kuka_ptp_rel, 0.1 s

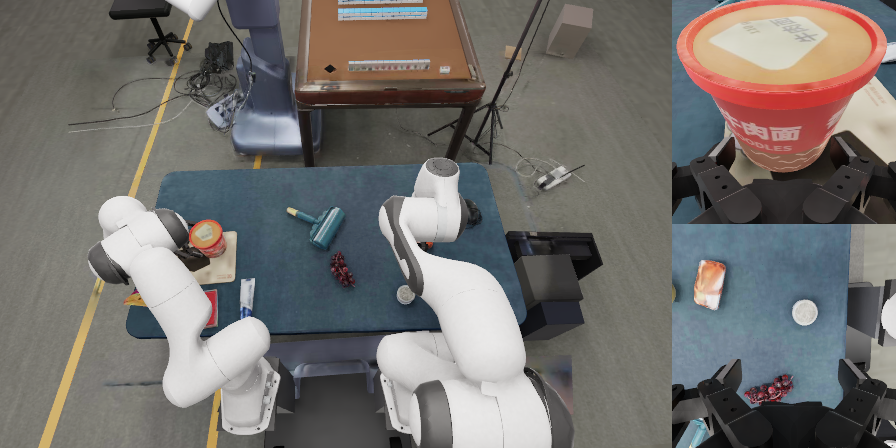R joints -1 -40 0 -154 1 112 45, 322 -254 306, -4 2 -100, -100 3 4, 85. L joints 35 51 8 -91 -40 93 112, 475 479 28, -6 -82 -57, -100 8 -1, 85. Camera -154 -42 1238, 50 1 -86, -1 -100 -2

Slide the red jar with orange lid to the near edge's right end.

L: PTP_REL {A1 -1.39, A2 -0.35, A3 -0.56, A4 -0.50, A5 1.28, A6 0.00, A7 0.58}
